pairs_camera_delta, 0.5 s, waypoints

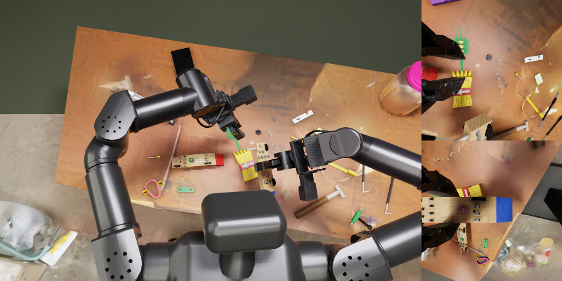R 174 89 1169, -48 21 85, -86 9 -50, 46. L 103 -34 1246, 41 32 85, 31 83 -46, 35. Camera 1315, 1 -32 -95

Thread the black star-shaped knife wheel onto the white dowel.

R: position x=+0 y=+0 z=+0 rotation rx=+0.1 ry=+0.0 rz=+0.1 grip=-46 | L: position x=+67 y=-7 z=+90 rotation rx=+19.2 ry=+20.6 rz=-18.4 grip=+1
